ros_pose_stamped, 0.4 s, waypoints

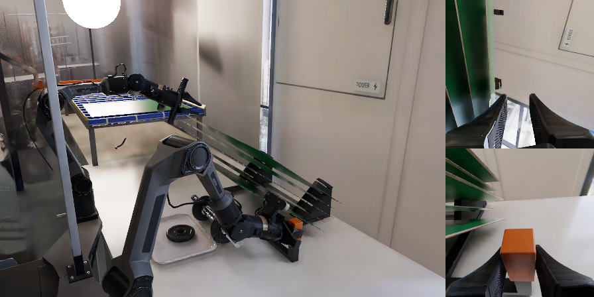R 489 -215 100, 93 6 -36, 4 -100 -6, 32. L 395 224 384, 89 -21 -40, 42 10 90, 26. Camera -114 -886 610, 46 84 -29, 87 -48 0
right_pose: {position: {x: 0.4891, y: -0.2152, z: 0.1003}, orientation: {x: -0.826, y: 0.002, z: -0.563, w: 0.035}}
right_gripper: {position: 0.0316}
left_pose: {position: {x: 0.3951, y: 0.2241, z: 0.3836}, orientation: {x: 0.602, y: 0.580, z: 0.300, w: 0.460}}
left_gripper: {position: 0.0260}

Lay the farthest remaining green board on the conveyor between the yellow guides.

right_pose: {position: {x: 0.4891, y: -0.2152, z: 0.1003}, orientation: {x: -0.826, y: 0.005, z: -0.563, w: 0.035}}
right_gripper: {position: 0.0000}
left_pose: {position: {x: 0.3787, y: 0.1412, z: 0.3610}, orientation: {x: 0.672, y: 0.556, z: 0.213, w: 0.441}}
left_gripper: {position: 0.0251}
